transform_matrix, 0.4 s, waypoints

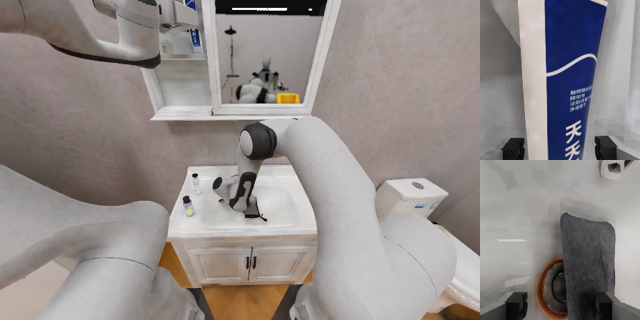R 504 -8 -127, 21 -46 -86, -12 -89 45, 51. L 648 181 728, 68 -72 -13, -73 -69 0, 57. Camera -98 25 612, 83 -3 -55, -3 -100 0
right matrix: 0.970 -0.116 0.212 0.504 -0.004 -0.886 -0.463 -0.008 0.242 0.449 -0.860 -0.127; gripper: 0.051
left matrix: 0.089 -0.727 0.680 0.648 -0.101 -0.686 -0.720 0.181 0.991 -0.005 -0.134 0.728; gripper: 0.057

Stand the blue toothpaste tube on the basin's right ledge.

right matrix: 0.971 -0.112 0.212 0.502 -0.001 -0.888 -0.461 -0.007 0.240 0.447 -0.862 -0.123; gripper: 0.052
left matrix: 0.095 -0.721 0.687 0.649 -0.094 -0.693 -0.715 0.182 0.991 0.004 -0.133 0.724
